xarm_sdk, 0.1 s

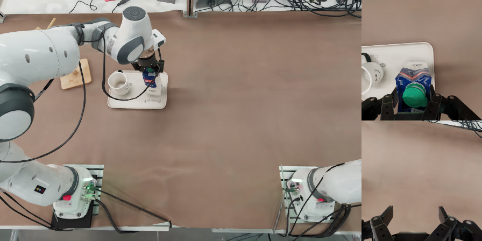R 570 -438 482, 1 5 -100, 19 -98 -5, 85. L 476 182 172, 0 1 -100, -7 -100 -1, 56. Camera -52 28 1037, 33 2 -94, 1 -100 -2
right.set_servo_cartesian([569.8, -437.7, 481.8, -177.3, -1.2, 11.1])
right.set_gripper_position(843)
left.set_servo_cartesian([476.3, 181.6, 171.6, -179.6, -0.2, -4.3])
left.set_gripper_position(555)

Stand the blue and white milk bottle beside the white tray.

left.set_servo_cartesian([476.3, 181.6, 189.9, -179.6, -0.1, -4.2])
left.set_gripper_position(553)
